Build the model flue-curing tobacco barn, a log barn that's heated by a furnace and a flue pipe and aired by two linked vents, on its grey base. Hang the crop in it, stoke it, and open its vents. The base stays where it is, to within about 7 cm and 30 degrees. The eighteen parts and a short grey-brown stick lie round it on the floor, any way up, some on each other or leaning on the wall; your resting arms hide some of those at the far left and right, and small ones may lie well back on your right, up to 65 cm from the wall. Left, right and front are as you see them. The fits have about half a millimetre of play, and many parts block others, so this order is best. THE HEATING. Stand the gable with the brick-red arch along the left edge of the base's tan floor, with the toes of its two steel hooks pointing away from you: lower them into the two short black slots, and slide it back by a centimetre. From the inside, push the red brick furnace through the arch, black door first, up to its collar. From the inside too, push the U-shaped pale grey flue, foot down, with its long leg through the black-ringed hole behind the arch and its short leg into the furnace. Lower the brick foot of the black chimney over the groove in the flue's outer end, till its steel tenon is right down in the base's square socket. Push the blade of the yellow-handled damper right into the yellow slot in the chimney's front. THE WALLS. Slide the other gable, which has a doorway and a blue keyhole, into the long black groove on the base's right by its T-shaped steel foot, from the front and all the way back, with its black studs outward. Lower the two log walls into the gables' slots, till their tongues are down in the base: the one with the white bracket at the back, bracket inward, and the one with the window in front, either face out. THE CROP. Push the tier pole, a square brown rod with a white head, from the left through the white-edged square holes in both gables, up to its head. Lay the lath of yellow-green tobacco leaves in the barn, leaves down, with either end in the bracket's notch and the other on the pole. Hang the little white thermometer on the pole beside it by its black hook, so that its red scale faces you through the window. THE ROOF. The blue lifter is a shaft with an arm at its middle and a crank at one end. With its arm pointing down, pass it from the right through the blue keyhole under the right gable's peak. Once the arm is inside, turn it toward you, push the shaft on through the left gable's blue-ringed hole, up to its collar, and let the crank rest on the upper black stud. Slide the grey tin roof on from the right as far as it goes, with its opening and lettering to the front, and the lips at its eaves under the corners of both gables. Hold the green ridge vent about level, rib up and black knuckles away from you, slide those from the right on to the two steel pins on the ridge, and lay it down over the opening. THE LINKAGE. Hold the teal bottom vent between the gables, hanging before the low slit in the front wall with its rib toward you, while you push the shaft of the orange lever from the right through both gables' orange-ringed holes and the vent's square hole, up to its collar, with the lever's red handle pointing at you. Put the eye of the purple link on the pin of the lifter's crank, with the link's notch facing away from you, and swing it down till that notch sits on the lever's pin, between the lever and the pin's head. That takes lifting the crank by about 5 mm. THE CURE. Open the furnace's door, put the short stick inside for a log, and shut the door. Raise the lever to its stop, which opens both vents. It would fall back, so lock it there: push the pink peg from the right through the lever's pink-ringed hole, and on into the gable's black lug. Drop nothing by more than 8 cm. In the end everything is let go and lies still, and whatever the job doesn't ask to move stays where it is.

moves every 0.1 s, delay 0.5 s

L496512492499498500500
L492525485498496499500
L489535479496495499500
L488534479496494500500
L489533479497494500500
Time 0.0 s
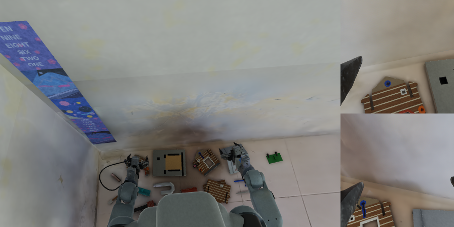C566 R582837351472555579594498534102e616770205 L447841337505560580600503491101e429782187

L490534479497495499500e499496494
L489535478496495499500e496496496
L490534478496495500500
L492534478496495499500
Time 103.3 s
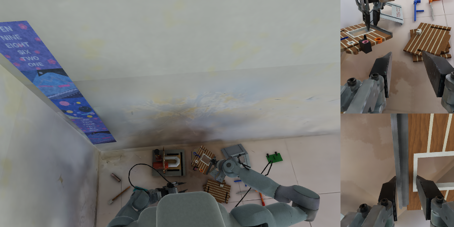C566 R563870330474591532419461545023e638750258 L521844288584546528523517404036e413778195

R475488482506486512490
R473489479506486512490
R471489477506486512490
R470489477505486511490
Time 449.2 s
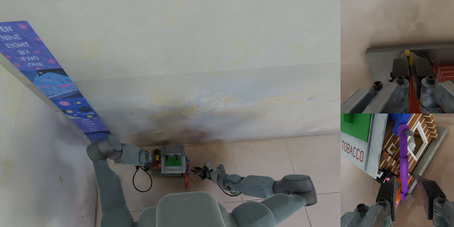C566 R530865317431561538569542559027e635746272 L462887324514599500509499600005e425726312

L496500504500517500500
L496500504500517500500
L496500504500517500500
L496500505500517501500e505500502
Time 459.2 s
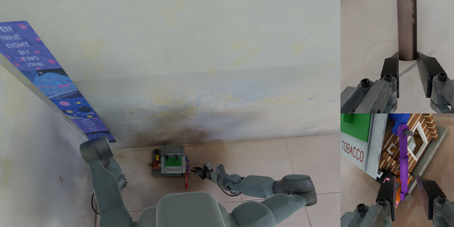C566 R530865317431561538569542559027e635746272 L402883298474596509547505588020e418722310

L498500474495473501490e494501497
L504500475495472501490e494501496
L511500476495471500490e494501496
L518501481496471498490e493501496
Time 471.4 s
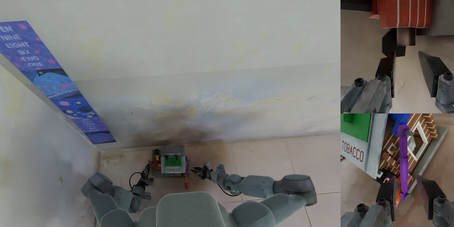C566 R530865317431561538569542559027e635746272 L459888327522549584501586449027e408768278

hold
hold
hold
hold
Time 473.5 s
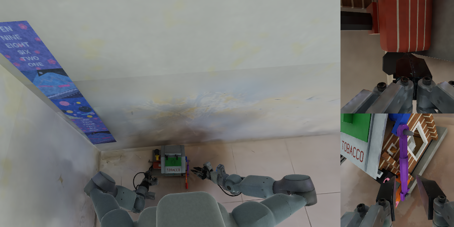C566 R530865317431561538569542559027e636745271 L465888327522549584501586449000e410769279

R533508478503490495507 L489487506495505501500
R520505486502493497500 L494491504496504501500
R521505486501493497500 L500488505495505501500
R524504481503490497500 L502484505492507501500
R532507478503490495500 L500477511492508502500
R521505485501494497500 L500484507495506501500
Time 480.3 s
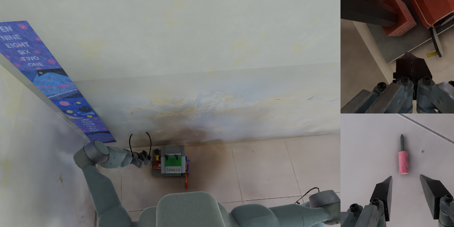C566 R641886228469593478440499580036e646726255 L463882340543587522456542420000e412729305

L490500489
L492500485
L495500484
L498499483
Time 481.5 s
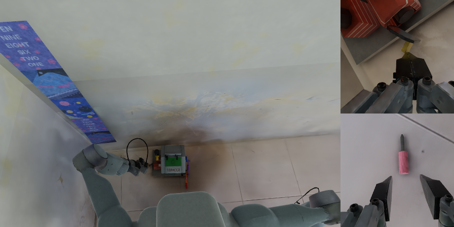C566 R641886228469593478440499580036e646726255 L458887328543588522456541420000e409733302

L506499496
L507499496
L508499496
L506499498
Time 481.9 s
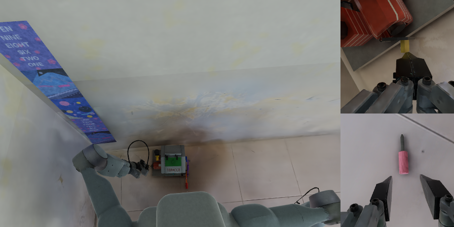C566 R641886228469593478440499580036e646726255 L460887325543588522456541420000e409733302

L505499499
L504499500
L503499500
L503499500
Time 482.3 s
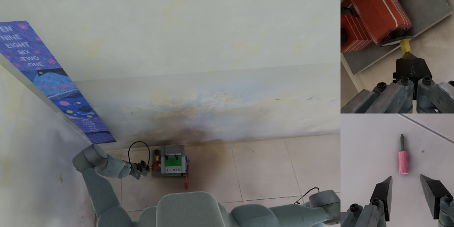C566 R641886228469593478440499580036e646726255 L461887324543588522456541420000e409733302

L503499500
L502500500
hold
hold
L493494499
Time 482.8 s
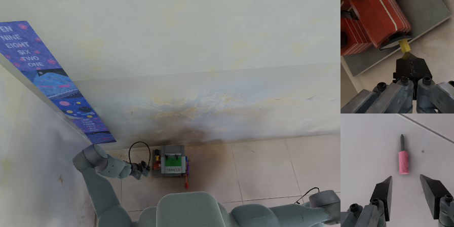C566 R641886228469593478440499580036e646726255 L461887324543588522456542421000e409733302

L485489497
L478486496500500501532
L478486496500500501532
L488491498500500500525
L495497500500500500508
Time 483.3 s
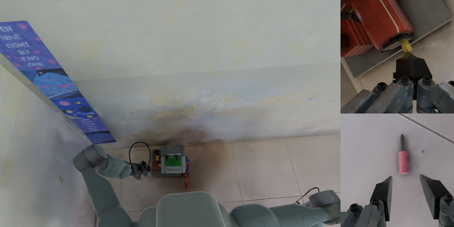C566 R641886228469593478440499580036e646726255 L462886323544587522456542420000e408731302

hold
L498499501
L498500501
L498500501
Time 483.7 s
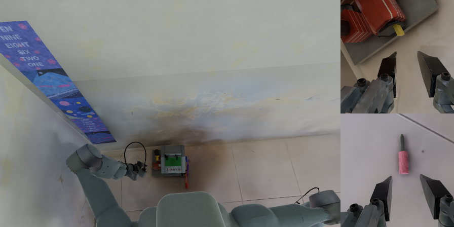C566 R641886228469593478440499580036e646726255 L455882322543588522457542420030e405727301

L498500500
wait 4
L499500500500500500469
L500500500500500500469
L500500501500500500480
hold
hold
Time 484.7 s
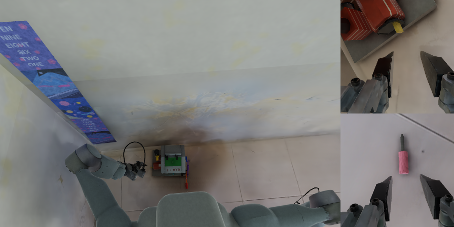C566 R641886228469593478440499580036e646726255 L455881322543587522456542420032e404727300

hold
hold
L506505500
L511510500
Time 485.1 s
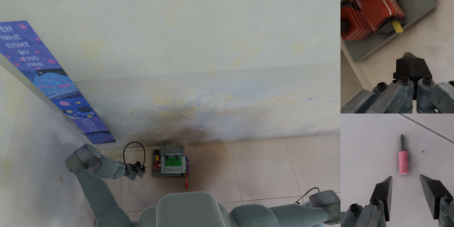C566 R641886228469593478440499580036e646726255 L454881322543588522456542420000e404727301

L511510498
L508508498
L507507499
L508507499
L507506499
L504504499
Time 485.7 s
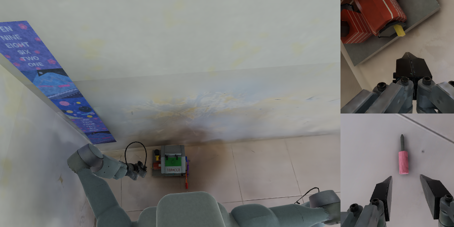C566 R641886228469593478440499580036e646726255 L457884322543587522456542420000e406729301

L504502499
L505502500
L507501499
L507501499
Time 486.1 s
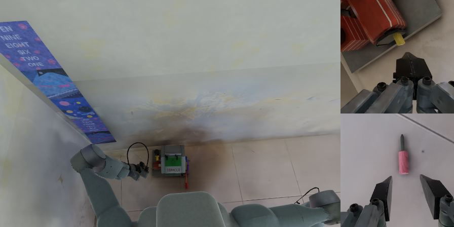C566 R641886228469593478440499580036e646726255 L460886322543588522456542420000e408731302

L505501498
L503501497
L502501497
L502501497
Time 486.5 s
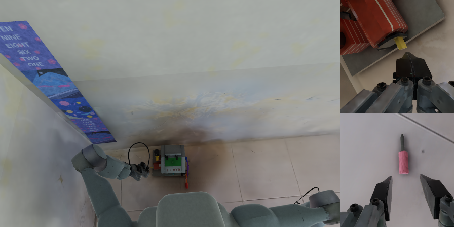C566 R641886228469593478440499580036e646726255 L461887323543587522456542421000e408732302

L502501497
L502501497
L501500498
hold
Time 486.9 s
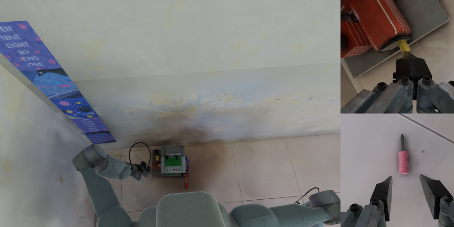C566 R641886228469593478440499580036e646726255 L462887323543588522456542420000e409732302

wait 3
L492495498
L485489497
L479486498500499501532
L479486498501500501532
L488491498501500500525
L494497499500500500508
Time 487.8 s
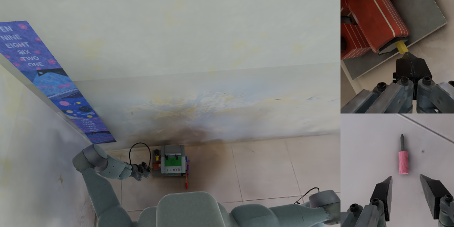C566 R641886228469593478440499580036e646726255 L462886322543587522456542420000e408731302

hold
L498500502
L498500501
L498500501
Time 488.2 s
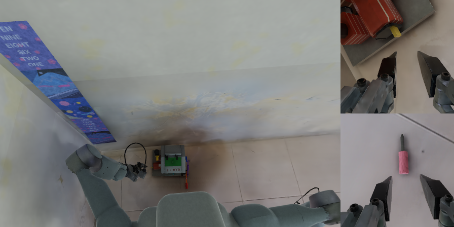C566 R641886228469593478440499580036e646726255 L455882321543588523457542420030e404727300

hold
hold
hold
R498507498
R496513496500501500500
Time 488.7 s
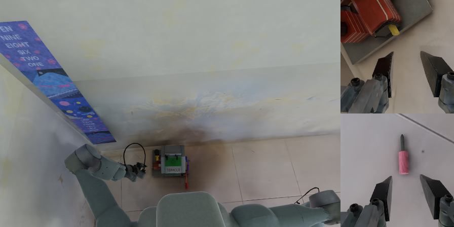C566 R641886228469593478440499580036e646727255 L455882320543588522457541420032e404727300

R495512495
R499509495
R499509496
R498508497
R499504498
R500504498
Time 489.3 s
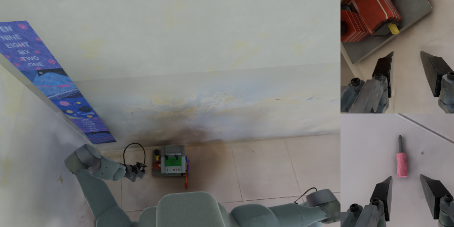C566 R639889227469593478441499580036e645730256 L455881320543588522456542420032e404727300

R499506498
R498507497
R499507497
R500504498499500500464
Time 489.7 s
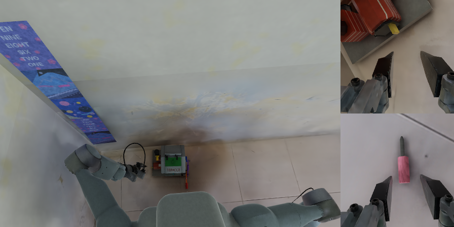C566 R638892227469593478441499580036e644734257 L455881320543588522456542420032e404727300

R501501499499500500464
R502500500500500499476
R501500500500500499488
R500500500500501500488
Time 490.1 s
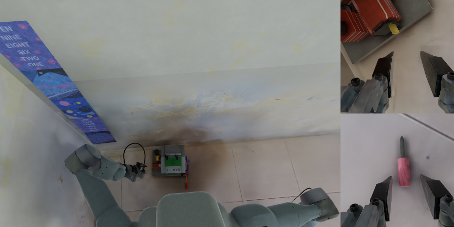C566 R637895226469593478441499580036e644736257 L455881320543588522456542420032e404727300

R500500500500501500488
hold
hold
hold
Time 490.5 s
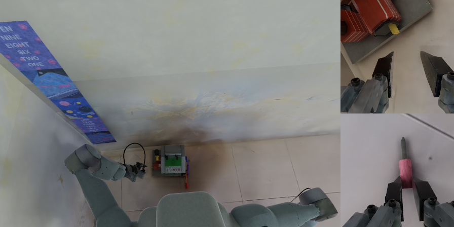C566 R637895226469593478440500580013e643737258 L455881320543588522456542420032e404727300

hold
R500486500 L504499496497492499500
R500472500 L507498492493485499500
R490472510503502503490 L511497488492485498500
R475480520505505506490 L512496490494487498500
R470484524505506506490 L509497491495488498500
R471489526506506506490 L509498490495489498500
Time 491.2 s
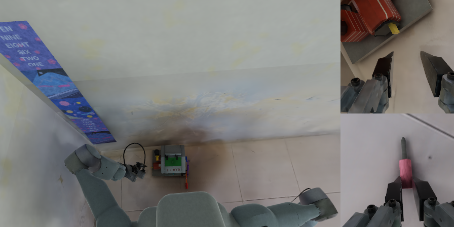C566 R637893225469593478441500581013e644734257 L454881321541588523460541418032e403727300

R470494527506506507490 L508499489494490498500
R469497528506506507490 L509498489494490498500
R478498521505504505490 L507499493496492499500
R478497520504504505490 L508499492496492499500
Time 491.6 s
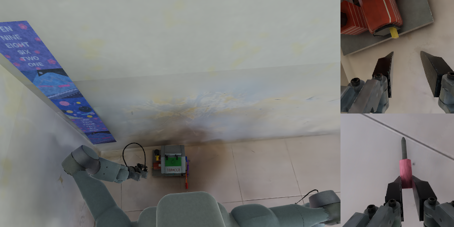C566 R632884230464592484445494584013e647725254 L457880318538589524479533408032e401726298

R475497523505505505490 L508499491495490498500
R469496528506506506490 L509498489495489498500
R477497520504504505490 L506499491496493499500
R478497520504504504490 L508498492496493498500
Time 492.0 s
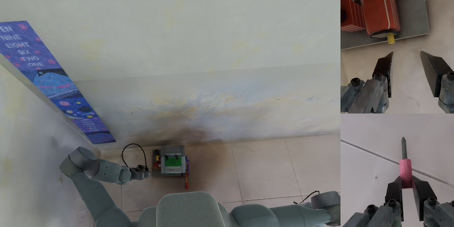C566 R621882240456589494453483586013e647724253 L459880315536590523492528404032e399727296

R475497524504505504490 L507498492495490498500
R468496528505505506490 L509498490495489498500
R477497521504504505490 L507499492496492499500
R479497520503504504490 L508499492496493499500
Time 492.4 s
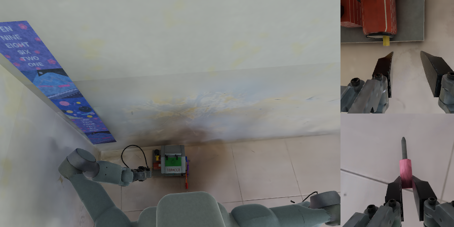C566 R612881248450587502460475588013e647724254 L461879313534591522505522403032e398728295

R475496523503504503490 L509499492495490499500
R468496528504505504490 L511498491495489498500
R476496520503503504490 L509498493497493498500
R478496519503503504490 L508499493496492498500
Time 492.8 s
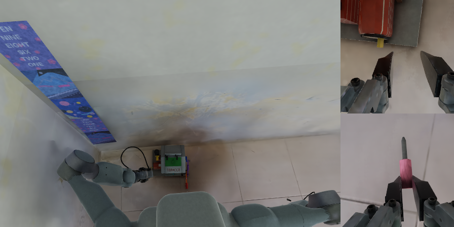C566 R602880256445583510468468589013e646726255 L463879311532592521518516403032e397729293

R476496524503504503490 L510499492495490499500
R469495528504505504490 L513498492495489499500
R477496521503503503490 L511498493497493498500
R477496519502502502490 L512499493497493498500
